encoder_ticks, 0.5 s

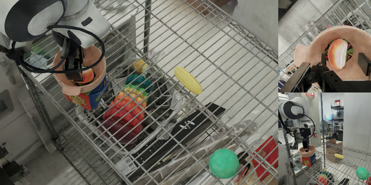R joints 29 33 -13 -112 12 143 48, 594 178 120, 0 1 -100, 64 77 1, 59. Camera 374 -280 842, 33 38 -86, 75 -66 0
2381,2420,1900,779,2189,3675,2595,59

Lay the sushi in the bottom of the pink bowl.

2404,2315,1868,775,2142,3575,2625,58
